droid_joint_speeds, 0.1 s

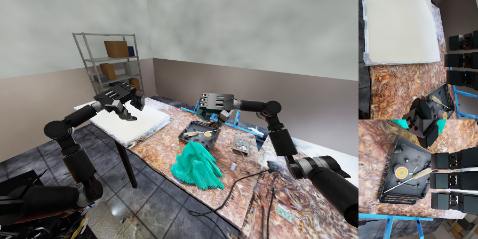R joints 160 -50 -114 -68 102 67 -69, 595 -164 210, 31 -11 -95, -78 -59 -19, 15, tips -113 -71 125, -92 -90 122, -68 -108 121, -45 -125 113. L joints -115 -79 -130 124 -66 -77 -133, 580 223 273, 23 -12 -97, 97 -1 23, 57, tips -112 61 134, -119 125 132, -94 144 134, -70 162 126. Torso joints 179. Base. Camera 34 1 600, 83 0 -55, 0 -100 0

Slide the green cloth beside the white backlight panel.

[-0.18, 0.15, 0.10, -0.13, 0.03, -0.10, 0.11, 0.88, 0.000, 0.000, 0.000, 0.000, 0.000, 0.000, 0.000, 0.000, 0.000, 0.000, 0.000, 0.000, 0.00, 0.00, 0.00, 0.00, 0.00, 0.00, 0.00, 0.51, 0.000, 0.000, 0.000, 0.000, 0.000, 0.000, 0.000, 0.000, 0.000, 0.000, 0.000, 0.000, 0.000, 0.000, 0.000, 0.00]
